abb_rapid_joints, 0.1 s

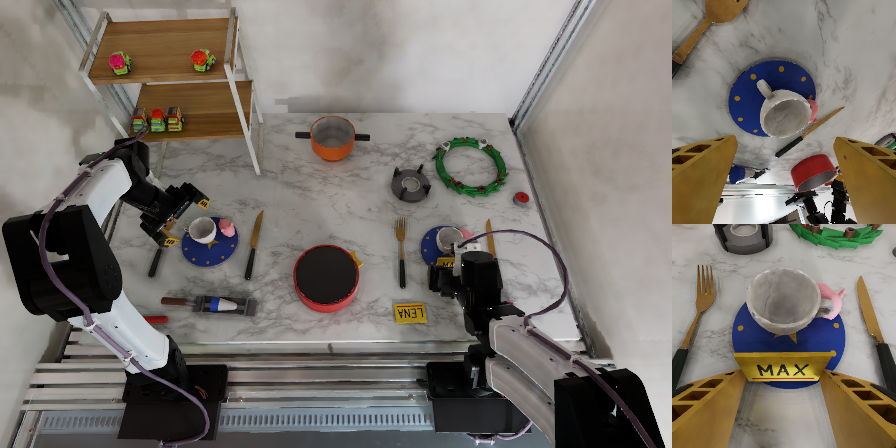R joints 9 55 4 6 7 5, 242 -294 28, 72 -3 -70, -2 -100 3, 69. L joints 13 102 73 -58 18 -35, 337 320 94, 13 -30 -94, 71 -63 30, 88. Camera -109 -6 850, 50 -1 -86, -1 -100 1
T_ROB_R: MoveAbsJ [9.2,54.8,4.2,6.4,7.3,5.0], vmax, fine, tool0;
T_ROB_R: g_MoveTo 68.5;
T_ROB_L: MoveAbsJ [13.2,101.8,73.2,-57.6,18.3,-35.0], vmax, fine, tool0;
T_ROB_L: g_MoveTo 88.1;

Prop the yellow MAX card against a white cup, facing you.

T_ROB_R: MoveAbsJ [8.6,55.7,3.9,12.0,6.6,5.9], vmax, fine, tool0;
T_ROB_R: g_MoveTo 62.4;
T_ROB_L: g_MoveTo 89.3;
